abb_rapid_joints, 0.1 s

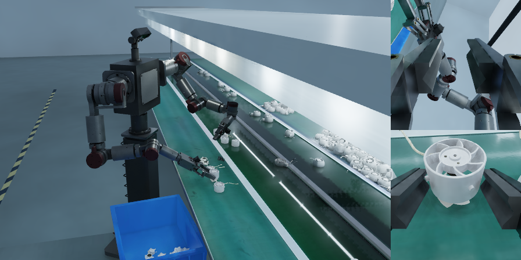R joints 95 -82 -93 -94 19 39 -9, 469 -194 34, 77 37 -52, 44 -90 1, 50. L joints 48 89 -82 -45 -102 69 -13, 422 22 169, 0 -100 -1, 31 -1 95, 25. Camera 934 -1742 871, -32 88 -34, 94 34 0
T_ROB_R: MoveAbsJ [94.9,-82.5,-93.3,-94.3,19.4,38.6,-9.0], vmax, fine, tool0;
T_ROB_R: g_MoveTo 50.5;
T_ROB_L: MoveAbsJ [48.0,89.3,-81.6,-45.0,-101.6,68.8,-13.3], vmax, fine, tool0;
T_ROB_L: g_MoveTo 25.4;

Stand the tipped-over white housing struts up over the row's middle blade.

T_ROB_R: MoveAbsJ [94.8,-82.4,-93.5,-93.8,19.5,37.8,-9.0], vmax, fine, tool0;
T_ROB_R: g_MoveTo 40.2;
T_ROB_L: g_MoveTo 26.0;
